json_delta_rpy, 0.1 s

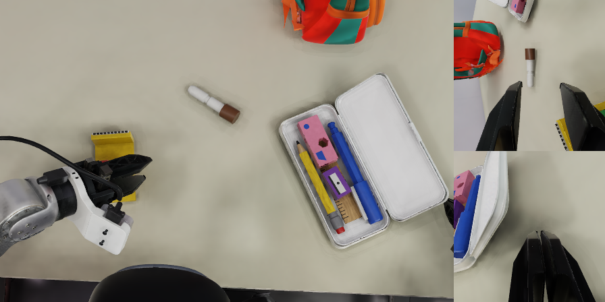R 255 -340 31, 82 46 -35, 34 -87 -35, 0. L 261 82 105, 45 -71 -54, -51 30 -81, 29. Camera 60 -42 913, 28 2 -96, 6 -100 0

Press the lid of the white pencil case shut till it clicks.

{"right": {"position": {"x": 0.8, "y": 1.0, "z": -0.4}, "rotation": {"roll": -0.1, "pitch": 0.0, "yaw": 0.1}}, "left": {"grip": 0.36}}
